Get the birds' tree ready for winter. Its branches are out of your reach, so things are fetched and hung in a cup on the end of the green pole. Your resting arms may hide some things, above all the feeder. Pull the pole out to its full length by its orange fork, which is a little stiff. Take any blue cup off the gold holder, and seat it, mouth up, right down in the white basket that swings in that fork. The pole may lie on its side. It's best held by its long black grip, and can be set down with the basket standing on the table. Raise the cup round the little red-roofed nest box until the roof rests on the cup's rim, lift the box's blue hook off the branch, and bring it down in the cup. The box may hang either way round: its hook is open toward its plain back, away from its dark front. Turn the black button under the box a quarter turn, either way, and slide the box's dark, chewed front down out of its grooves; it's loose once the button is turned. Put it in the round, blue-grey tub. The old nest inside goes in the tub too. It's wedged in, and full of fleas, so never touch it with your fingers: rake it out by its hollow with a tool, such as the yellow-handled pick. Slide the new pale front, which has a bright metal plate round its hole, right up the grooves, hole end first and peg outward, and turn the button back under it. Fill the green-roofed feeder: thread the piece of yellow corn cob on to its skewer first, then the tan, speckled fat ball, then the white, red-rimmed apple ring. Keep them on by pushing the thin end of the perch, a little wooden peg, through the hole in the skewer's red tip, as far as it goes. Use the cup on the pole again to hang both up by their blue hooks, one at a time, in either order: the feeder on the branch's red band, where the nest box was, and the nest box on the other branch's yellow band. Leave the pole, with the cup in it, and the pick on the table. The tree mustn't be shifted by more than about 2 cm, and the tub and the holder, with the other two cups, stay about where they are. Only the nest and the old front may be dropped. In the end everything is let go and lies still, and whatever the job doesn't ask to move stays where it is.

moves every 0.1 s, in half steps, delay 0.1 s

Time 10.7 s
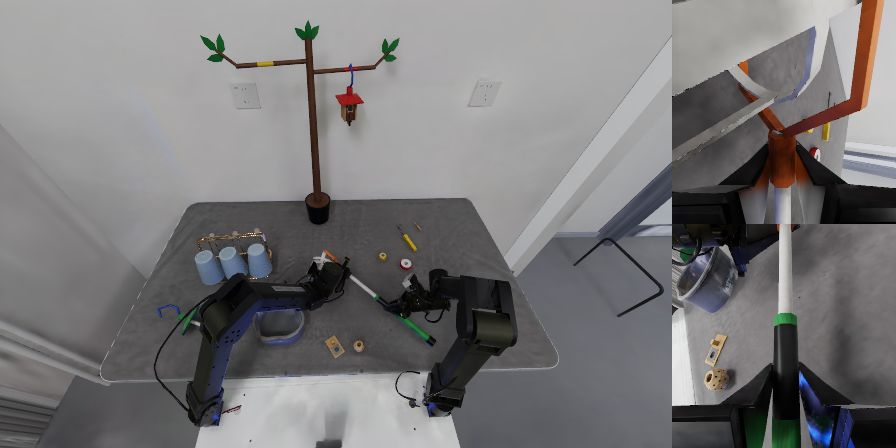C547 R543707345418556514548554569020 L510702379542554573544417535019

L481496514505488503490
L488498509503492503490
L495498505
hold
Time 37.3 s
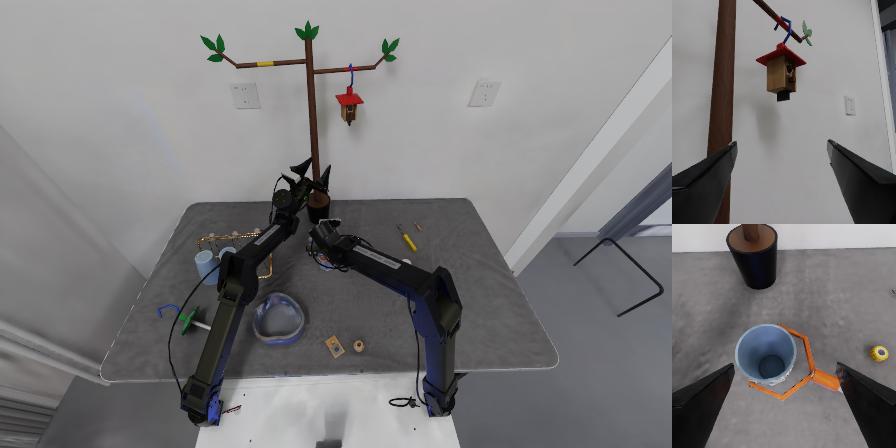C547 R502672387496568574600502504086 L488626439552452570580499440078

R567450477511456502489
R563470478511456504492
R540486485507466503495
R540492485509466504492
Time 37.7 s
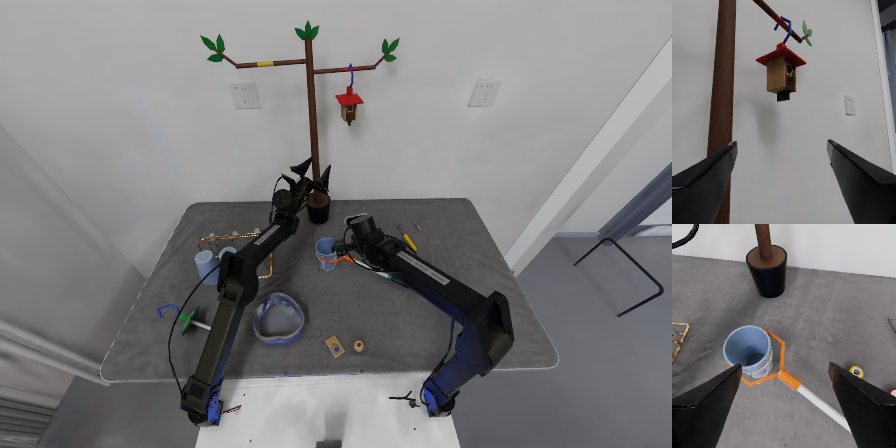C547 R516663383477563574596504526074 L488626439552452570580499440078

R549500481511462506493
R542500485509470504500
R538498486511468504493
R545506480511462506493
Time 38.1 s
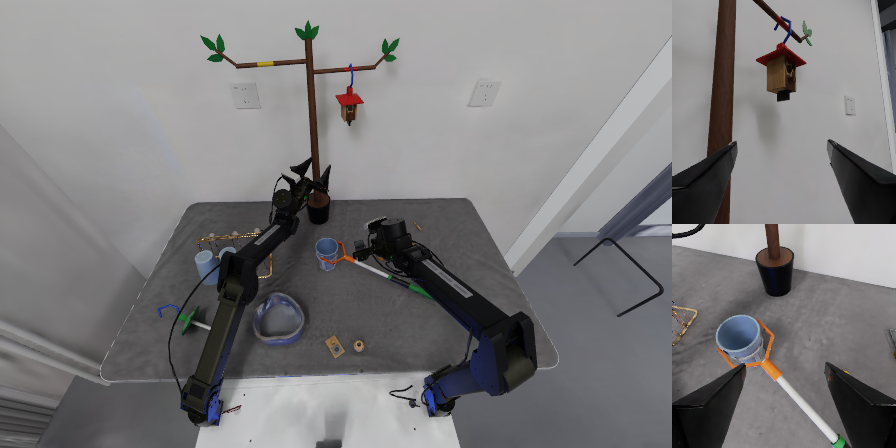C547 R526664380463559571590505543066 L488626439552452570580499440078

R542506485509470504500
R537508482509466504494
R544514478511462506495
R543514480510468506500
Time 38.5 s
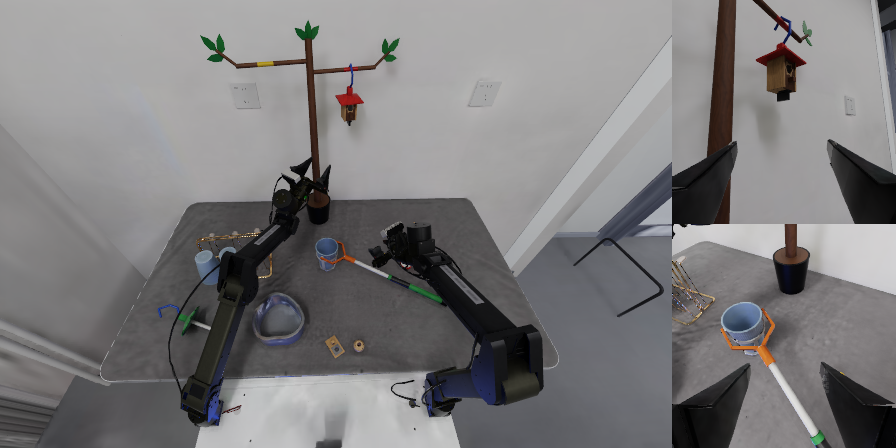C547 R536667378449555566581506559058 L488626439552452570580499440078

R535518480511466506495
R538526479511464506495
R542532478509466504500
R536540476509468504500
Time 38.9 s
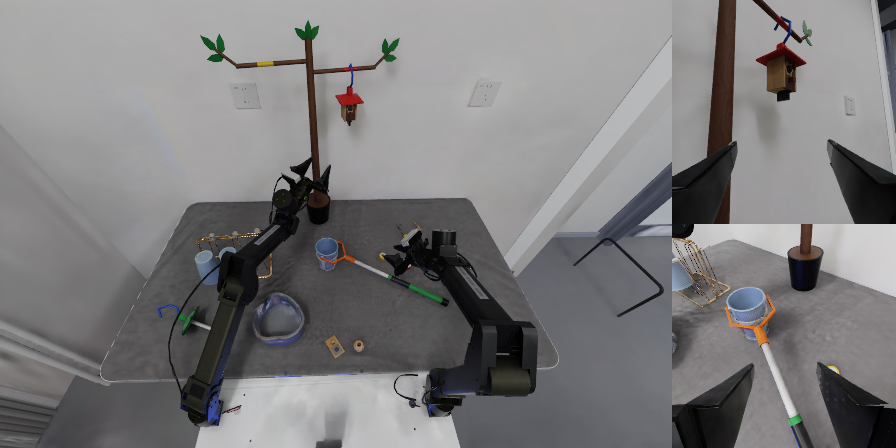C547 R546672376436550558569505572053 L488626439552452570580499440078

R534548476510468506500
R536554478510470506500
R520536481507476505500
R517536482507478505500
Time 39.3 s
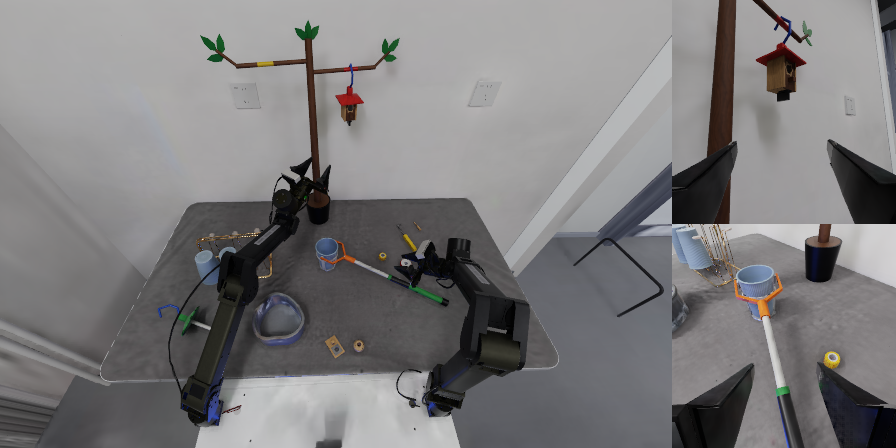C547 R555682373427547549557505582053 L488626439552452570580499440078

R519542486510478506500
R525556482508480507500
R515538484508482507500
R510528488508484507500
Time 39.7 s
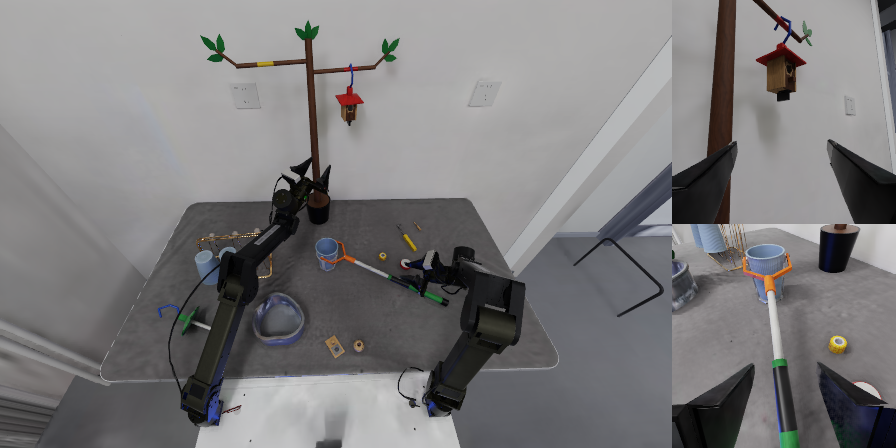C547 R560692371421545542548503588053 L488626439552452570580499440078

R508524490506486507500
R510526490503488505500
R506518489503490505500
R502512491504492507500
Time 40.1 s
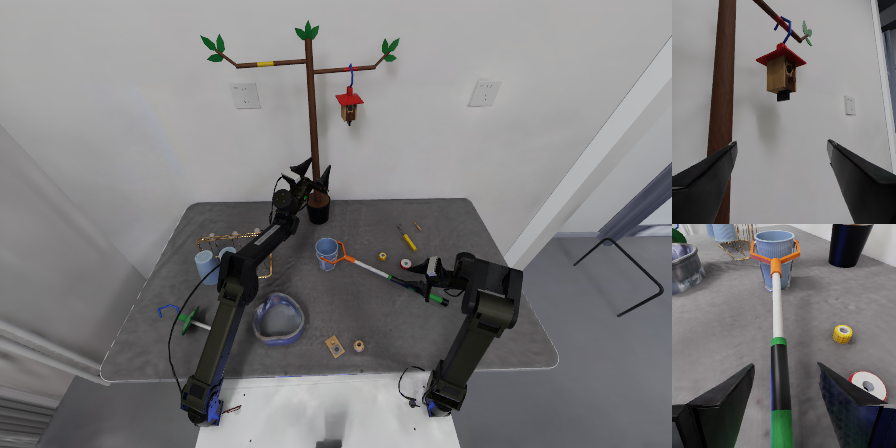C547 R563699370418544537541500591053 L488626439552452570580499440078

R500508492502494508500
R501506494502496508500
R501504494501496506500
R501504494501496506500
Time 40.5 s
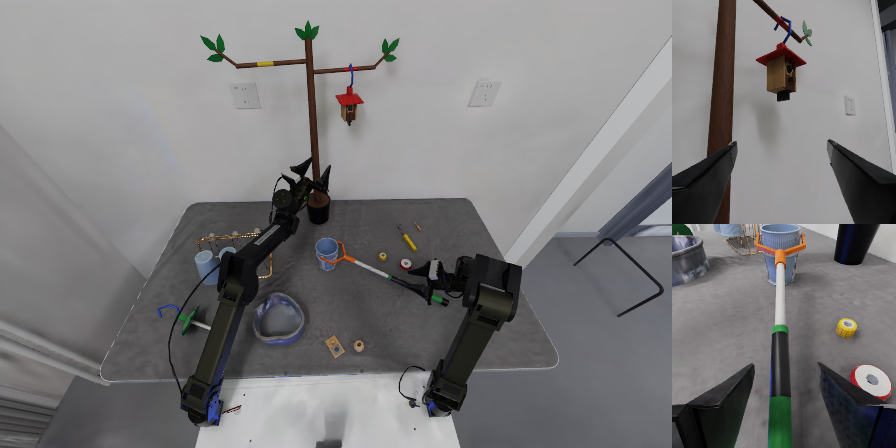C547 R564702369417543535538499592053 L488626439552452570580499440078

R500504492499496506500
R498502492500498508500
R495496495499498506500
R493492495499500506500
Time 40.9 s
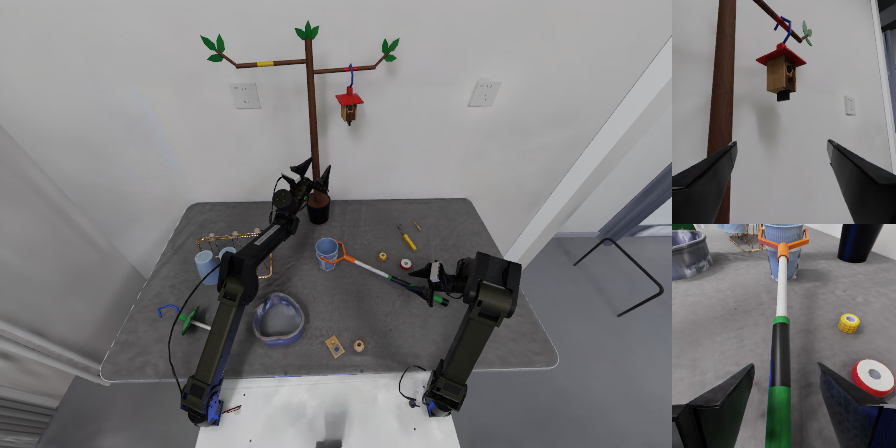C547 R565704369416543533536499593053 L488626439552452570580499440078

R493490495499500506500
R493492495499500506500
R493492495499500506500
R495492497499500506500
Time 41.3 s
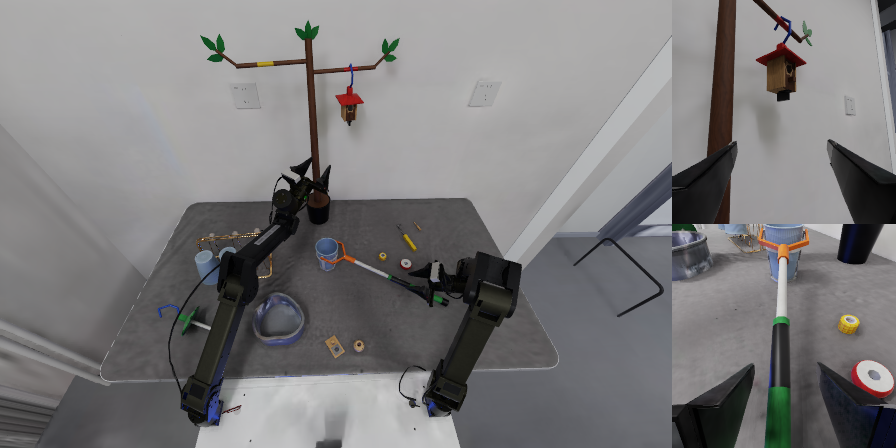C547 R565704369416542534536499593053 L488626439552452570580499440078

R495494497
R498498498
hold
hold
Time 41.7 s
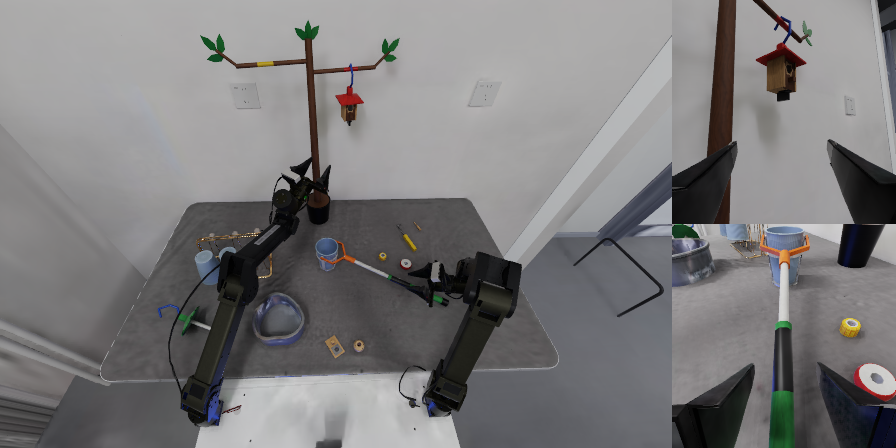C547 R565703368415540533536500593053 L488626439552452570580499440078

R483506506500500500493
R472512510498502500493
R468514513500502500495
R484508512
R488506511500502500495
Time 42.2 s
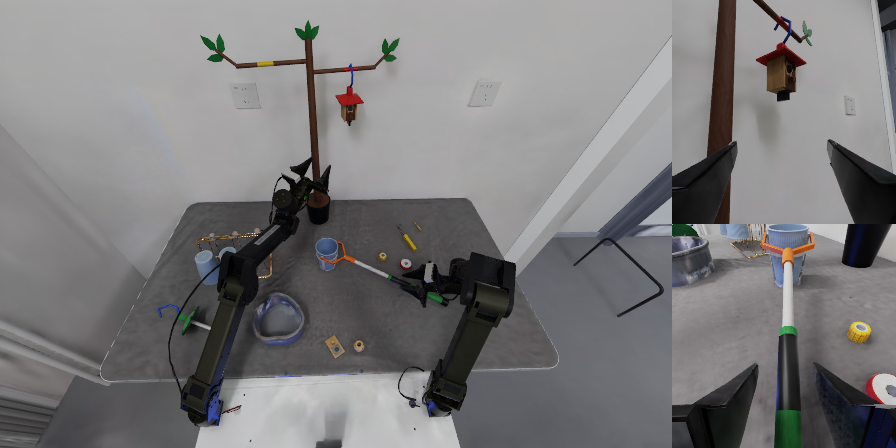C547 R560705369415540533536500593046 L488626439552452570580499440078

R488506511
R484506510
R488506509
R488506509
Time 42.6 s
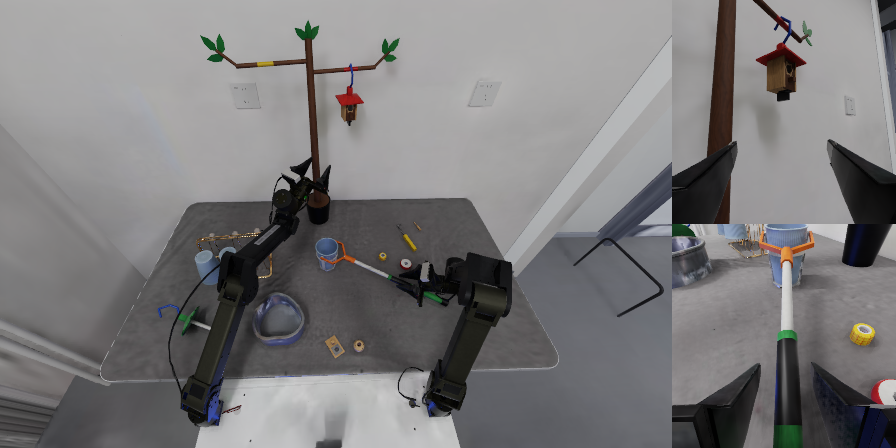C547 R557706370415540533537500593042 L488626439552452570580499440078

R490508508
R490508508
R495504507502504498460
R499504506500502498460
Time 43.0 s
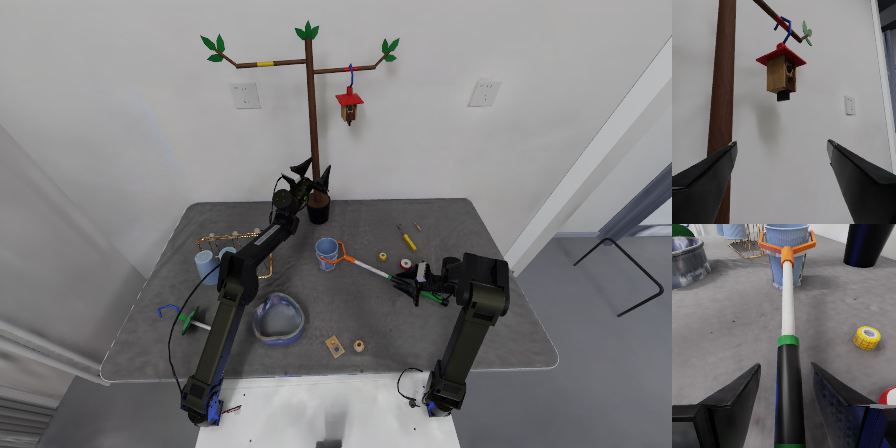C547 R555707371414539534537500593036 L488626439552452570580499440078

R503502505500502498471
R503502503500502498481
R503504503500502498481
R503504503500502498481
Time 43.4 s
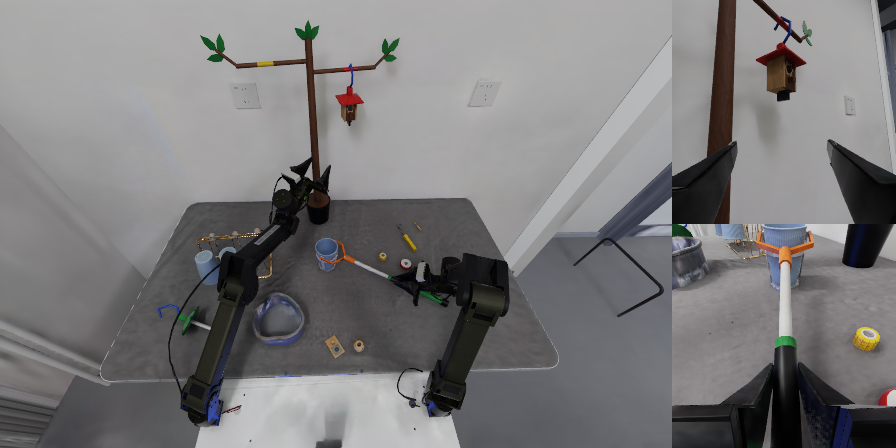C547 R555707371415539534537500593020 L488626439552452570580499440078

R502504502
R502504502
hold
hold
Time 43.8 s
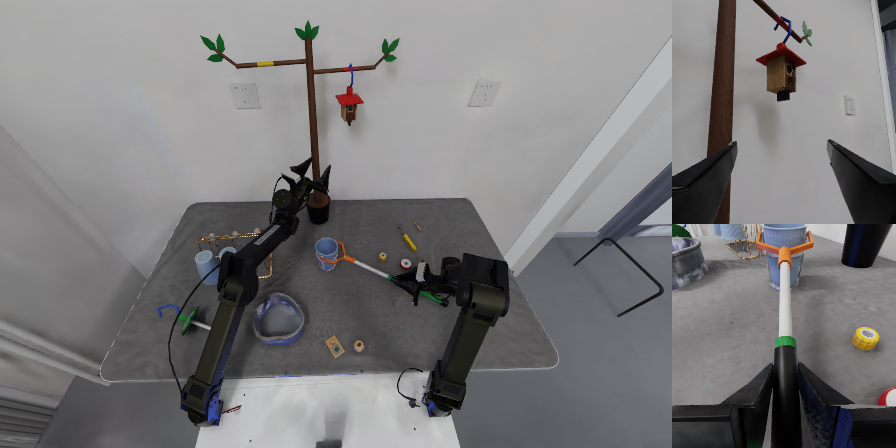C547 R555707371415539535538500593020 L488626439552452570580499440078

hold
R500482502
R500462500
R498444502501500504490
R495430503505502511490
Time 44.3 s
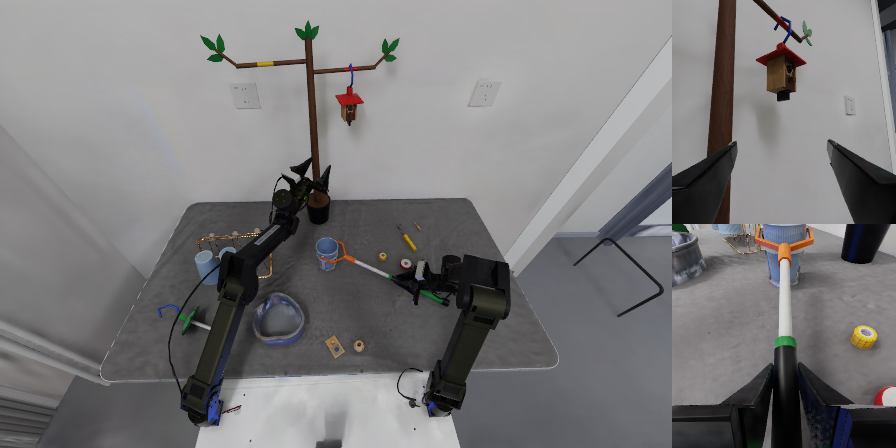C547 R555705371417544535538500592020 L488626439552452570580499440078

R487428513511508520490
R482430522514514526490
R476436530517518529490
R471434535519518531490
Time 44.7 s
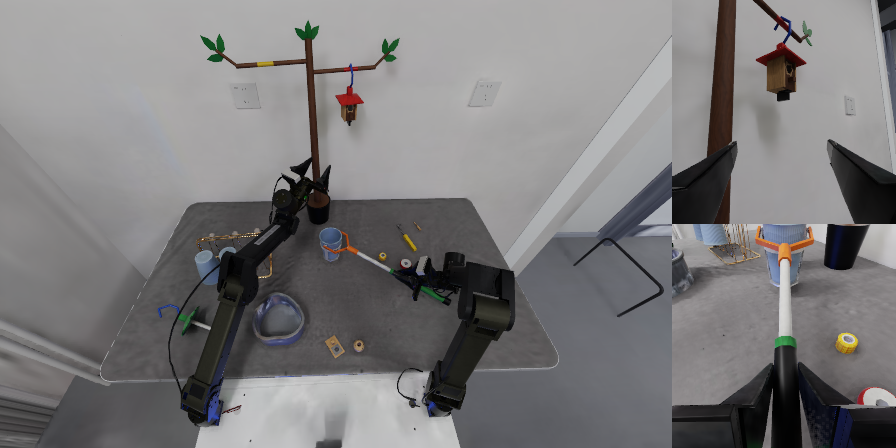C547 R555700374420541544549501587020 L488626439552452570580499440078

R467434538523516530490
R468436542524516525490
R469440544523518522490
R469442546523520520490
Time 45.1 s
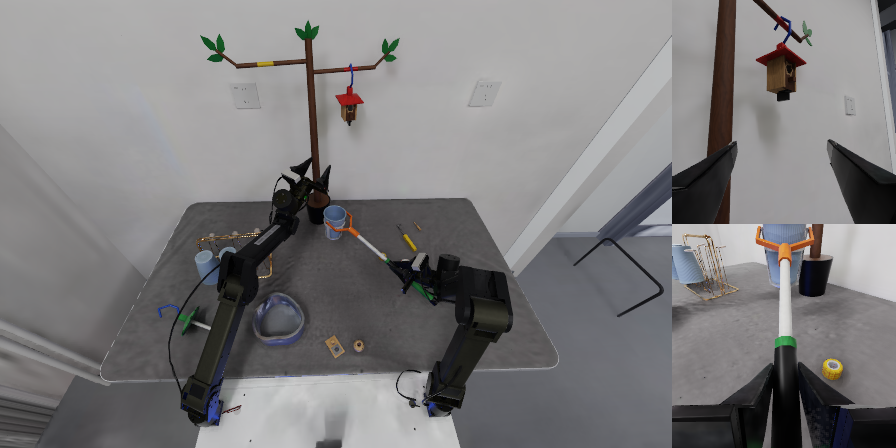C547 R550694380424527559562503579020 L488626439552452570580499440078

R468442548524522517490
R466442550526522515490
R464442553525524513490
R465442555527524512490
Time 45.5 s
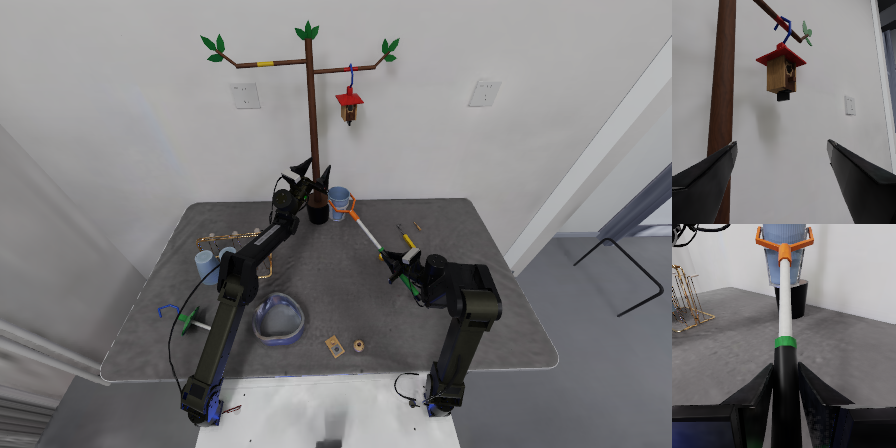C547 R544690389432516572573504568020 L488626439552452570580499440078

R466438561529526512490
R467432565531526512490
R466430567531526510490
R466430567531526510490
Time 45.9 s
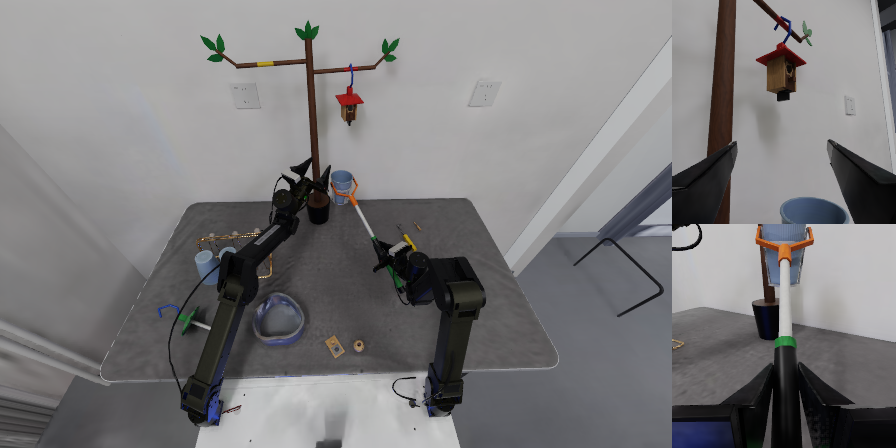C547 R538686399445506583584503555020 L488626439552452570580499440078

R466432567531528510490
R467432566531528510490
R479438545528518506490
R486434540526516505490
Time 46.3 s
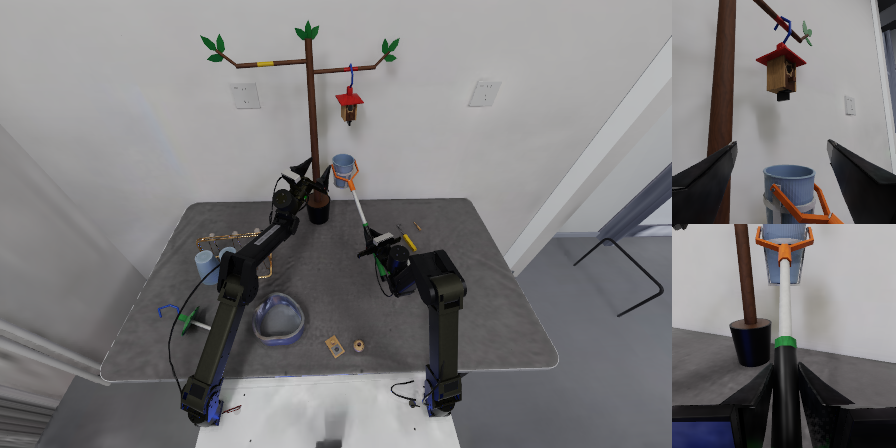C547 R530683411459497591591501541020 L488626439552452570580499440078

R484430540526514505490
R482430541524516505490
R486442528521510504490
R491430524517506502490
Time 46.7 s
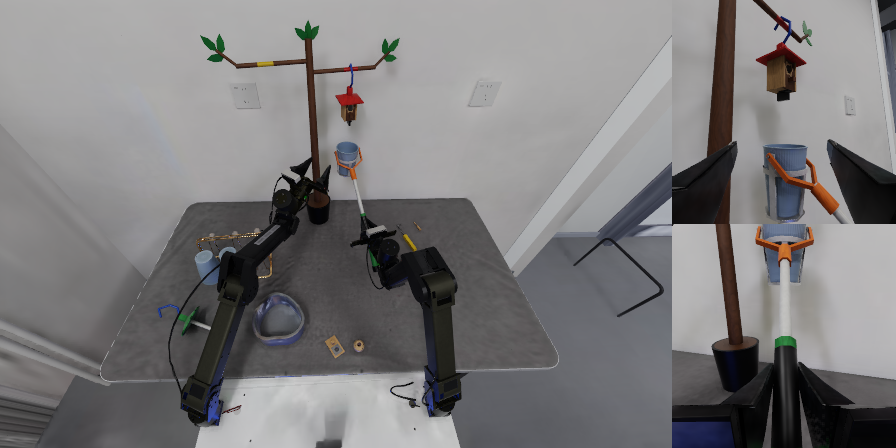C547 R528677419469490594595501532020 L488626439552452570580499440078

R495410526516504500490
R498416517516502500490
R497430505517500502490
R498452498515498503490
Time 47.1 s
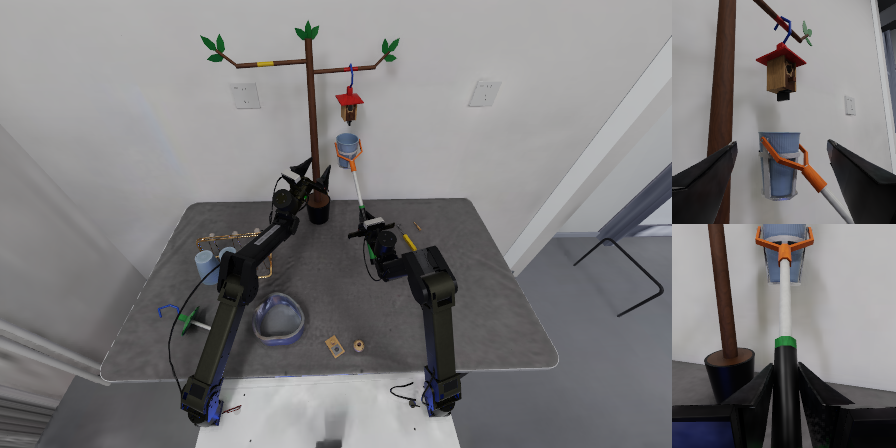C547 R527672423471489595596500529020 L488626439552452570580499440078

R498458498513498501490
R497454497517498502490
R498454498517498502490
R500456498515500503490
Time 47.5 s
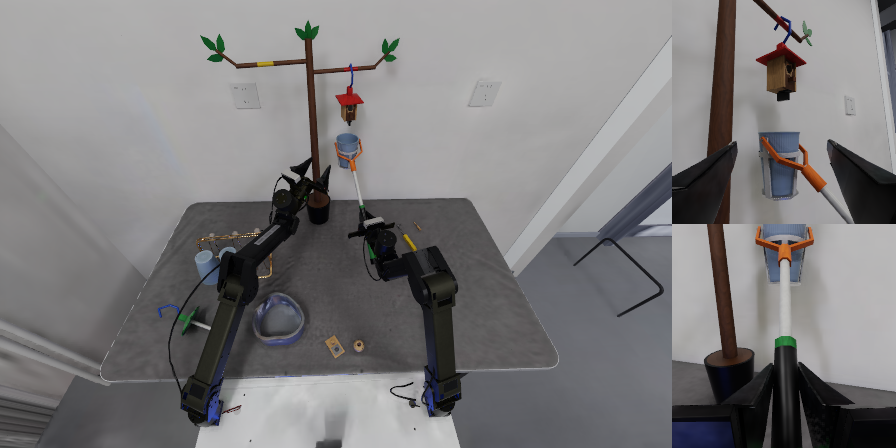C547 R527671423471489595596500529020 L488626439552452570580499440078

R498470498511498502490
R498486498
hold
hold
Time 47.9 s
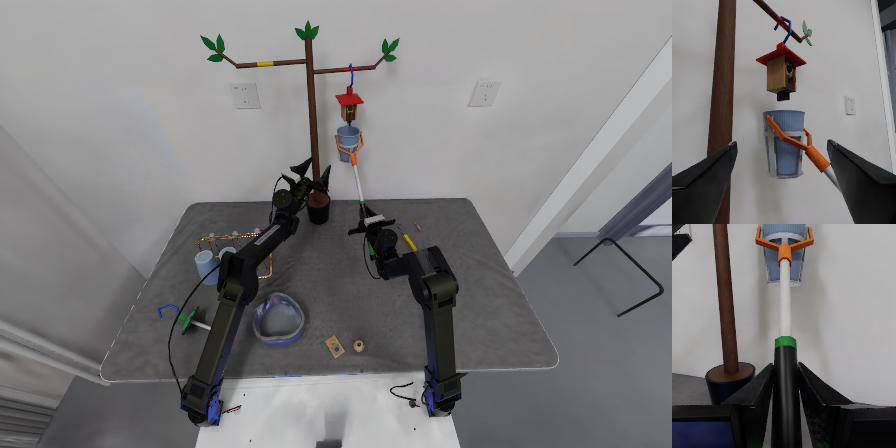C547 R526666423471483594596499530020 L488626439552452570580499440078

hold
hold
R496484501
R492468500
R494450499
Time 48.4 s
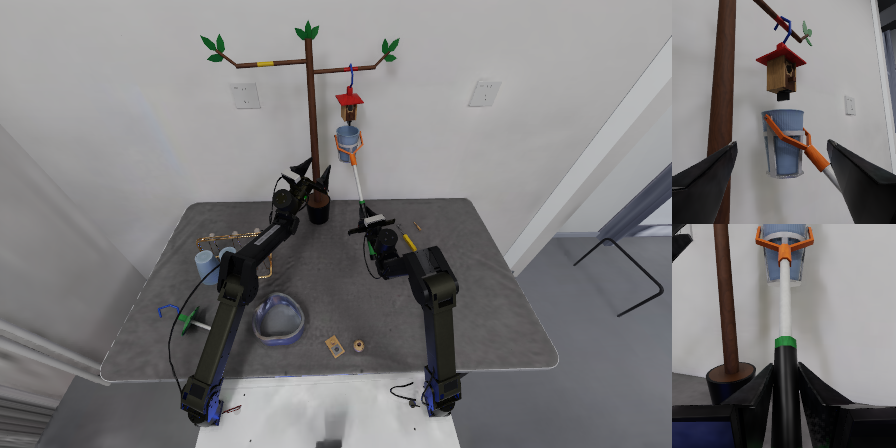C547 R526665423470483594595499530020 L488626439552452570580499440078

R496442499
R500446500
R500450502
R500452502
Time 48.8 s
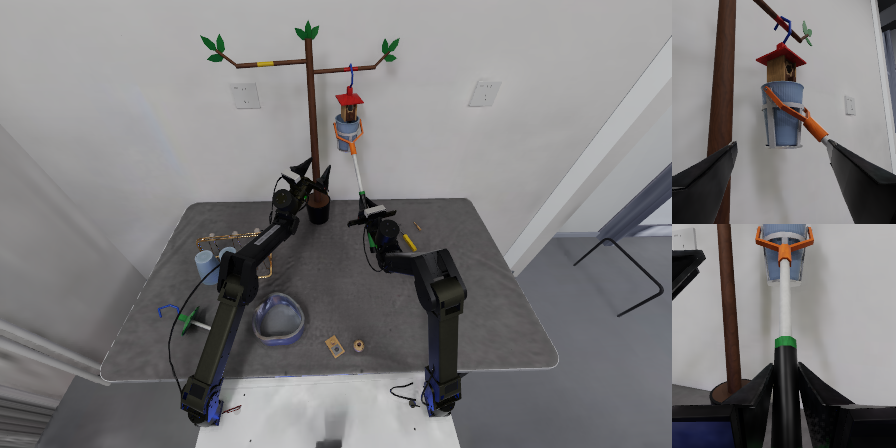C547 R525654423470482594595499530020 L488626439552452570580499440078

R500450500
R500450500
R500452500
R498460500
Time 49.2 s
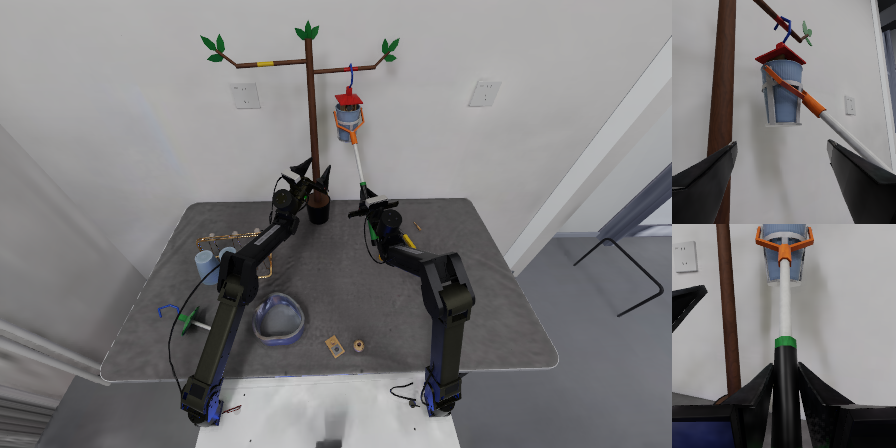C547 R526644423470482594595499530020 L488626439552452570580499440078

R498466500
R498468500
R500464500
R500456498
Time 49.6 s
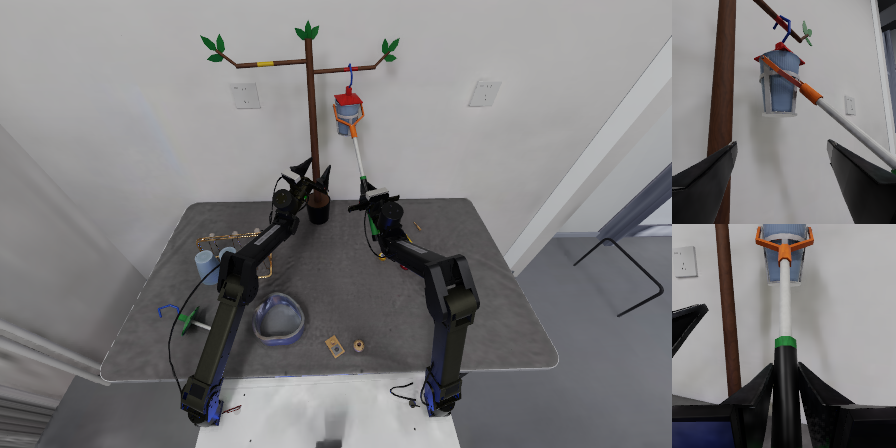C547 R525639424470484594595499530020 L488626439552452570580499440078

R499450496
R501458496
R501472496
R502484498
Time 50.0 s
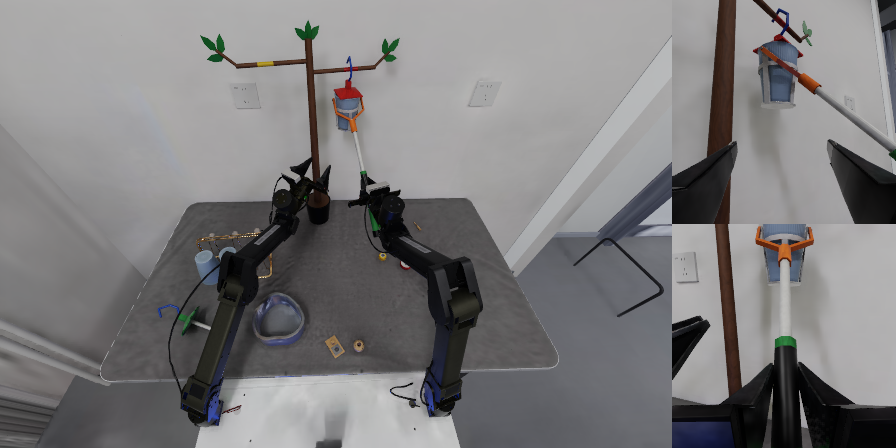C547 R525634423470485594595499530020 L488626439552452570580499440078

R502486498
R502486498
R502484498
R502486498
R500486498
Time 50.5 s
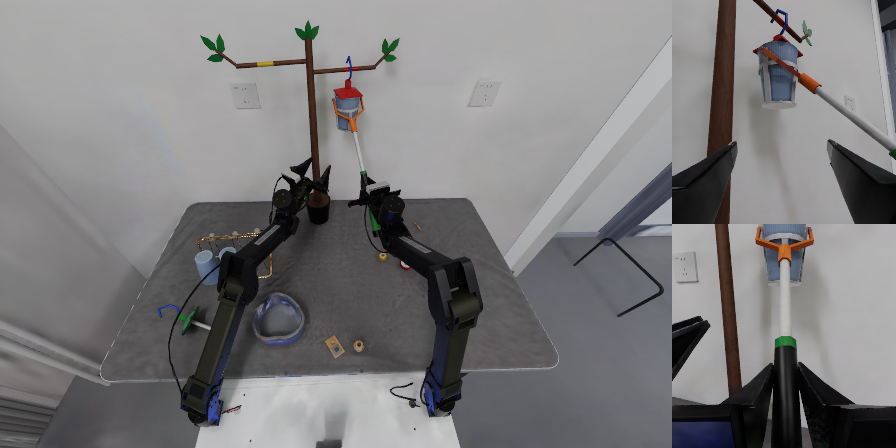C547 R525633423470485594595499530020 L488626439552452570580499440078

R500488498
R500492498
hold
hold
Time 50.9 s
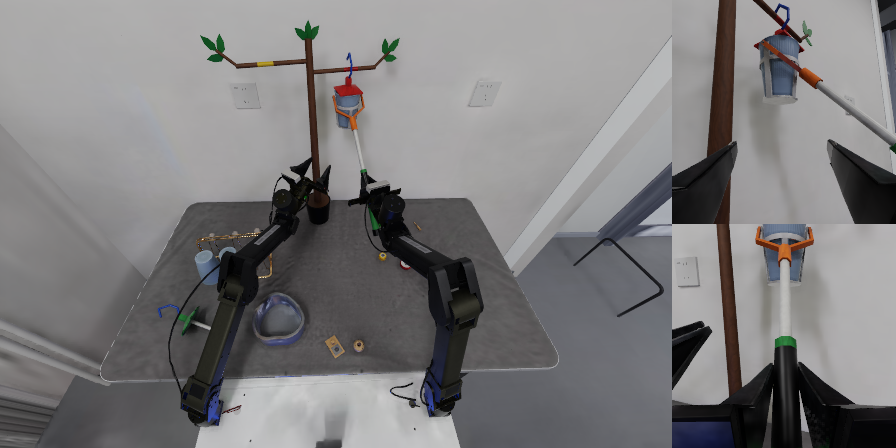C547 R525632423470484594595499530020 L488626439552452570580499440078

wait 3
R504502489
R505502476
R507502468
R509504465
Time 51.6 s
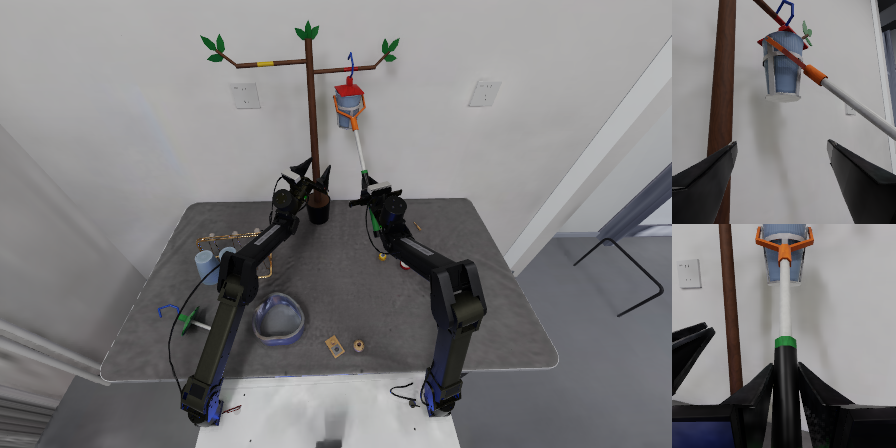C547 R526631420470483594595499530020 L488626439552452570580499440078

R509506467
R509508467
R507508468
R507508468
